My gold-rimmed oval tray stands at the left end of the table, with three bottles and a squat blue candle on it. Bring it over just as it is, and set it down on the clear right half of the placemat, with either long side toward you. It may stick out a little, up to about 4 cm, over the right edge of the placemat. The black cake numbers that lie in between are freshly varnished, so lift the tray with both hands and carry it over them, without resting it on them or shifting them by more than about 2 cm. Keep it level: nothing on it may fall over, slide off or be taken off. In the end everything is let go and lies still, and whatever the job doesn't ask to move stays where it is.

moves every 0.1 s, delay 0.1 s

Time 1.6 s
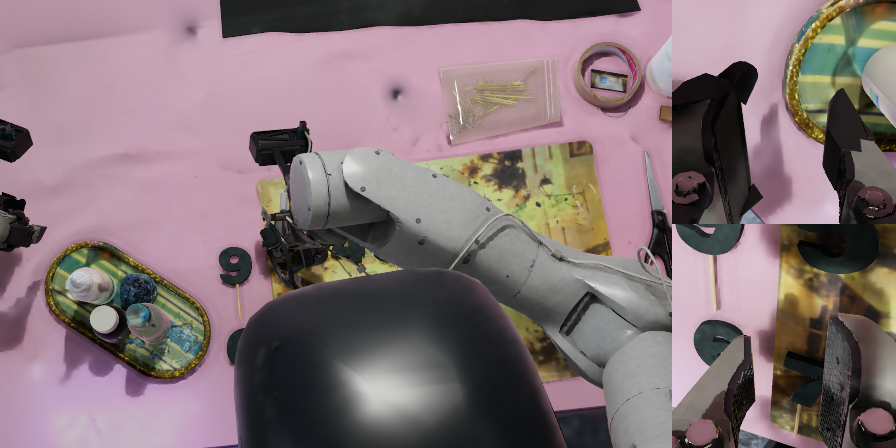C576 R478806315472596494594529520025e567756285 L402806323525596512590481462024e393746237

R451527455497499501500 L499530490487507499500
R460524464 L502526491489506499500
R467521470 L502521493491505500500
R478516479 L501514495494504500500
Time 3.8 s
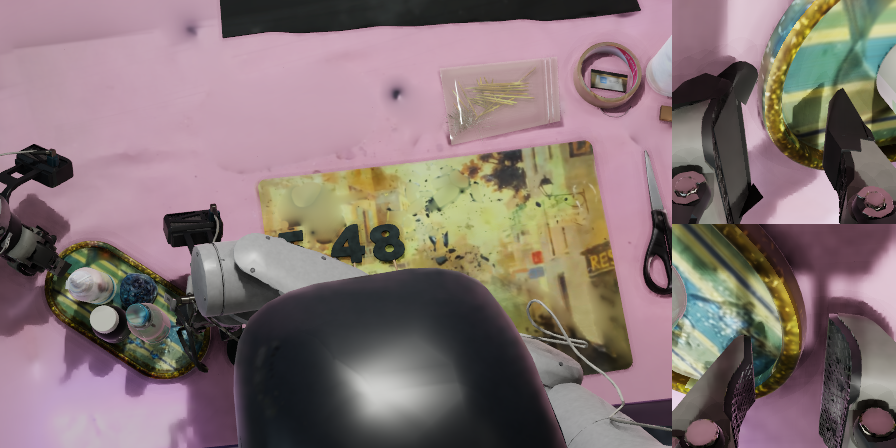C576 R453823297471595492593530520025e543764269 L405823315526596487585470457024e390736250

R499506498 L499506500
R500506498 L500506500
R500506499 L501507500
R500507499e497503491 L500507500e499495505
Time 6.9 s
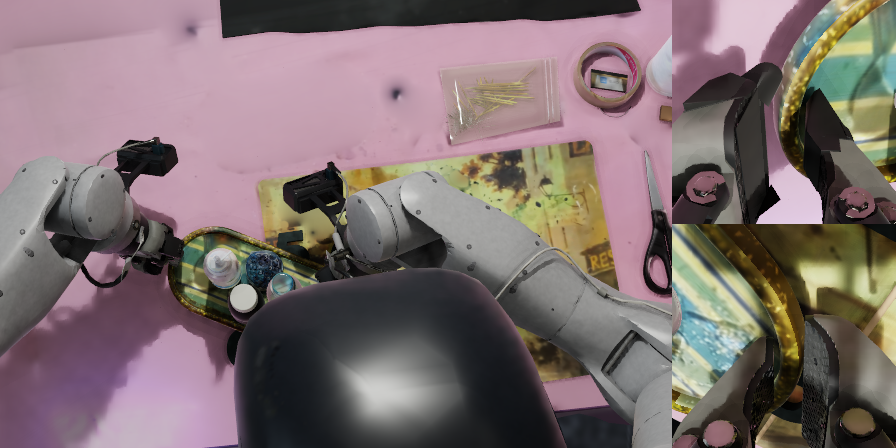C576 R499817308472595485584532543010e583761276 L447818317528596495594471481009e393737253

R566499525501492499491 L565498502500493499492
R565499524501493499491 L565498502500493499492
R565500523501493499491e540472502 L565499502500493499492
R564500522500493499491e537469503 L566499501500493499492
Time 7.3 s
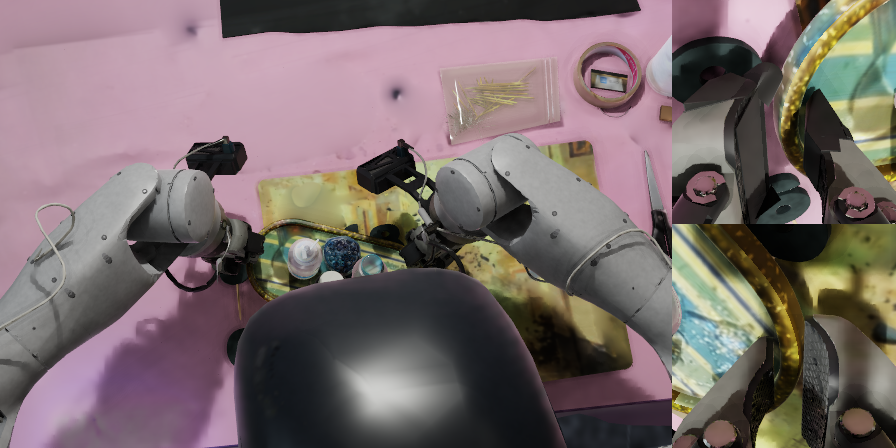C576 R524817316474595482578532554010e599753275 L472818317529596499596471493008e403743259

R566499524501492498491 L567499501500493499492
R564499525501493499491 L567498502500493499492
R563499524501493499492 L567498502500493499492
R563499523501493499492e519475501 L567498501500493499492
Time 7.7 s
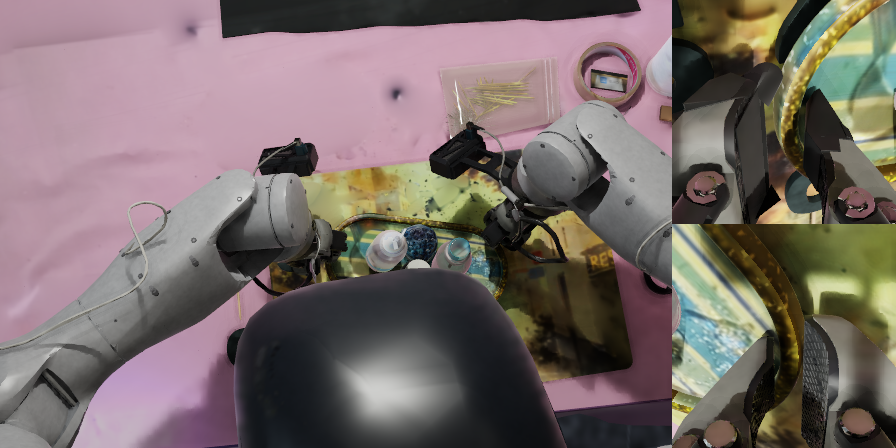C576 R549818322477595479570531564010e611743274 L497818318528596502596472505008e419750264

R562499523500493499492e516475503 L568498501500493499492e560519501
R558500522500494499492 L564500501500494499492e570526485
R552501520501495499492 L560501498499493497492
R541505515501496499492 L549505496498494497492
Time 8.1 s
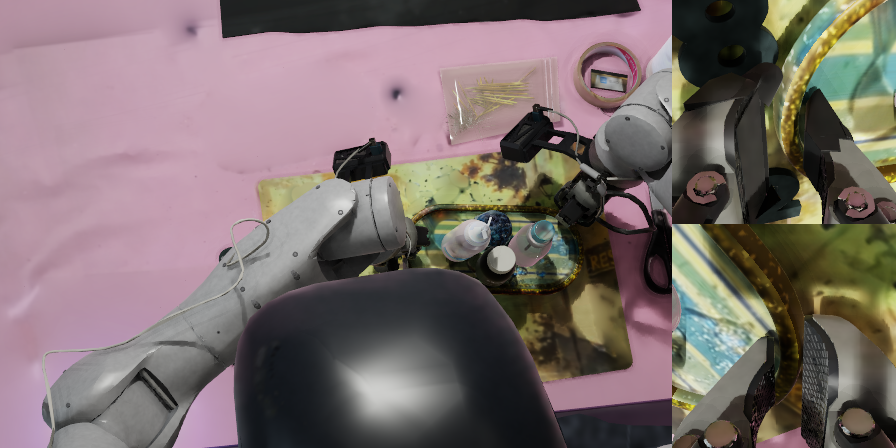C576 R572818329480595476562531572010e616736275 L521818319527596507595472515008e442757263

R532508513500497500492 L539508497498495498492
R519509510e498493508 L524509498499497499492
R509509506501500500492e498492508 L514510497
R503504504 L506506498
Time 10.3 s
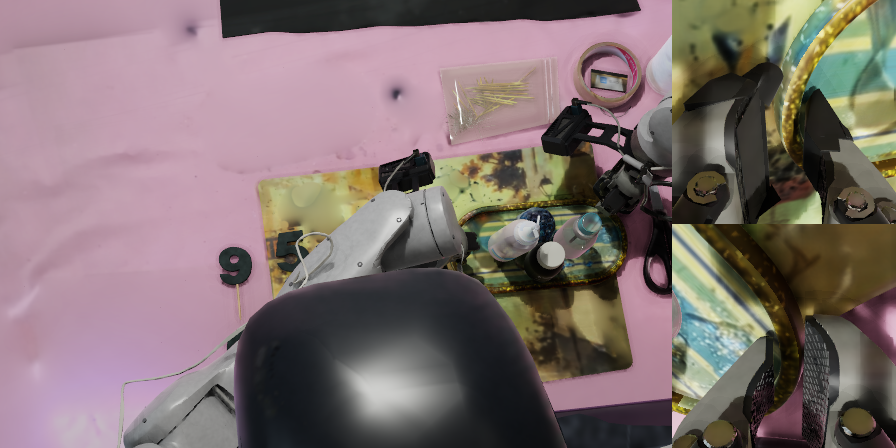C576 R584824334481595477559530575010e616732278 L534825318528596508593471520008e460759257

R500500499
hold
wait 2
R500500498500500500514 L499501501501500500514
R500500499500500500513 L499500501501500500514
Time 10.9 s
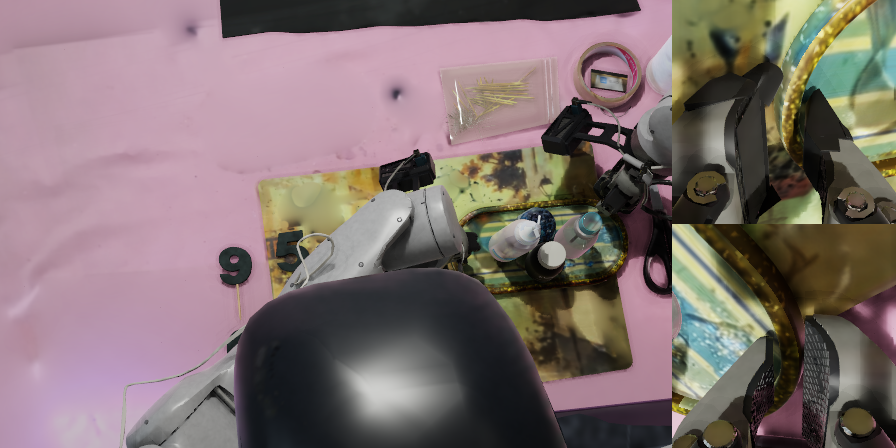C576 R585824334481595477559530575011e616732279 L535825318529596507593470521009e460759257

R500497498500500500511 L499497500500500501512
R502494498 L497494501
R503483500 L496483502
R504474501 L494474502501501500500e492500503
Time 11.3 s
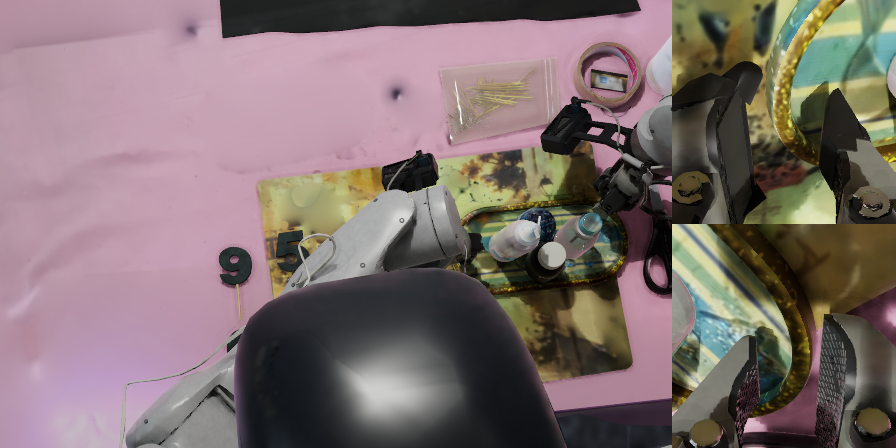C576 R584822334480595476559531575022e617731278 L535823317529596506593471521021e460759258

R507466503501500500515e512479498 L489467502502504500515e484499506
R510463504501500500515e512477498 L485464500501505500515
R515468505501500498524 L479469501502507501523
R515475506501500499516 L478474501502507501515
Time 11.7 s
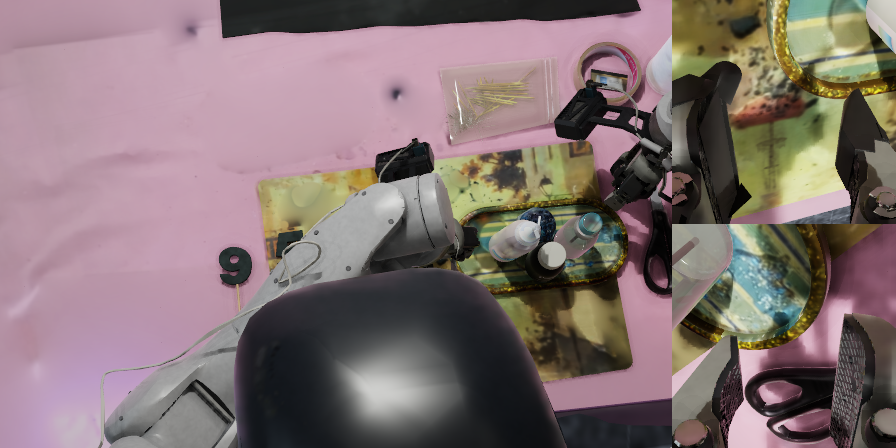C576 R586809335480595477558531575038e620725277 L531810316530595504594470515038e454758260

R511485503500500500510 L481485501501506501509
R508490503 L487491501501504500500
R505496501e501491502 L493497500
R503499500e501492502 L495500501
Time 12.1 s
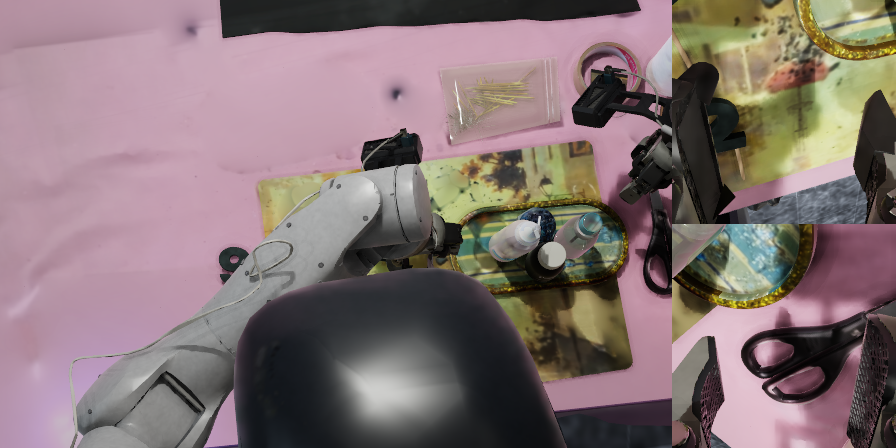C576 R589803336480595477558531575050e622722277 L525804316530595503595470508049e447757263

R504501499 L498500501
R503501499
R503501498
R502501498
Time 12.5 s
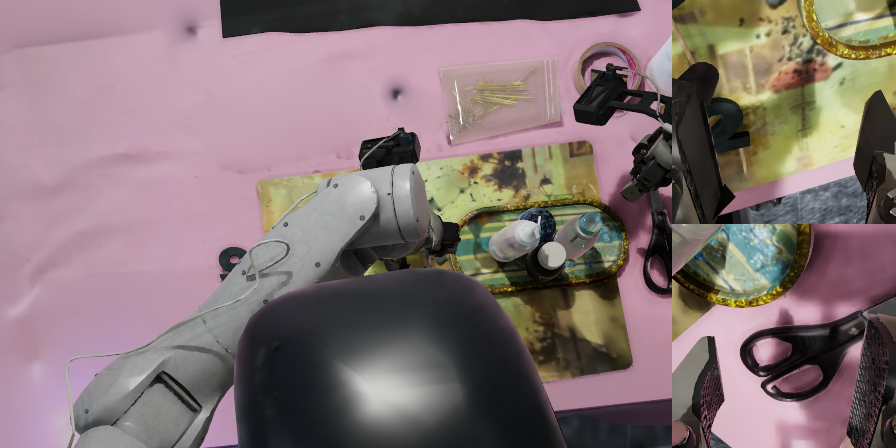C576 R589803336480595477559530575050e622720277 L525804316530595503595470507049e447757263

R502501499
hold
hold
hold
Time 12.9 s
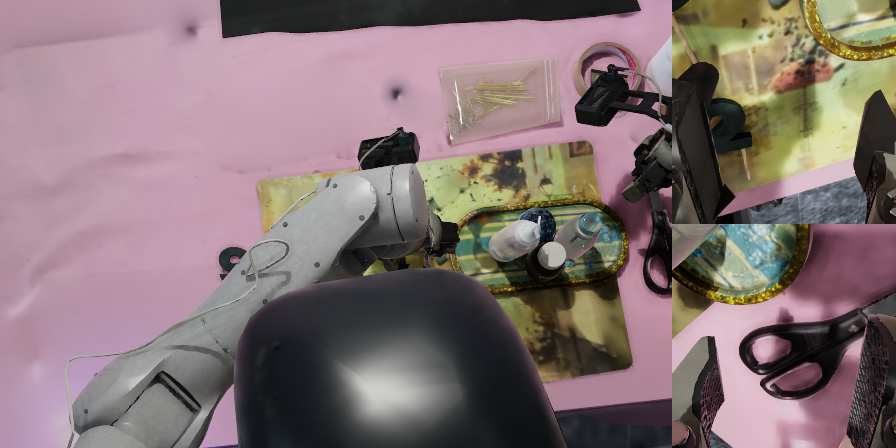C576 R590803336480595477559530575050e622720277 L525804316530595503595470507049e447757263

hold
hold
hold
hold
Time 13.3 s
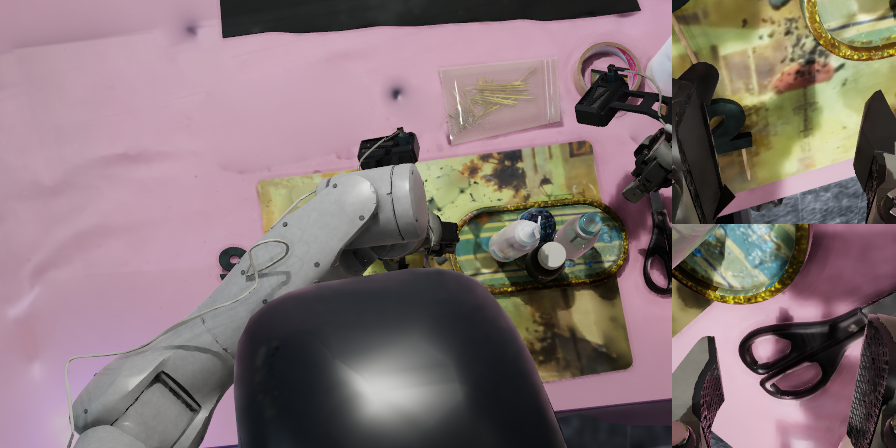C576 R590803336480595477559530575050e622720277 L525804316530595503595470507049e447757263

hold
hold
hold
hold
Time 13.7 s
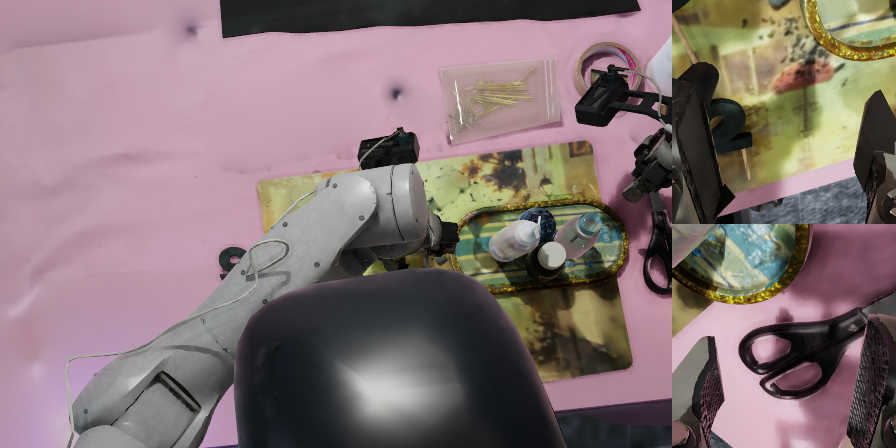C576 R590803336480595477559530575050e622720277 L525804316530595503595470507049e447757263

hold
hold
hold
hold
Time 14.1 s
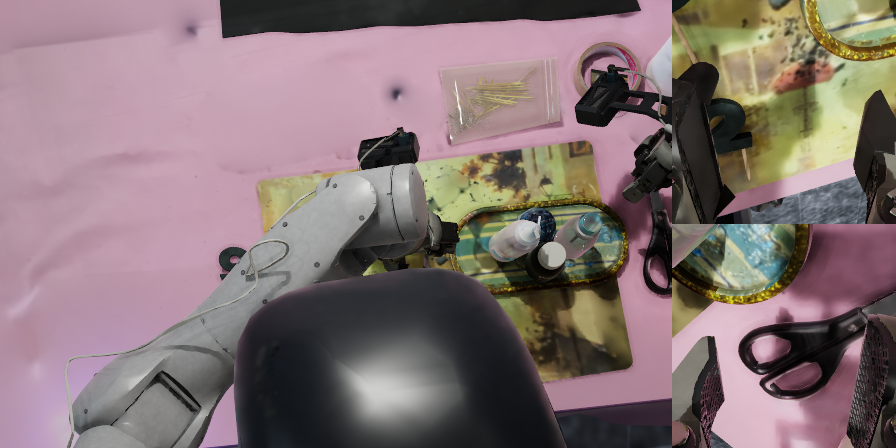C576 R590803336480595477559530575050e622720277 L525804316530595503595470507049e447757263

done
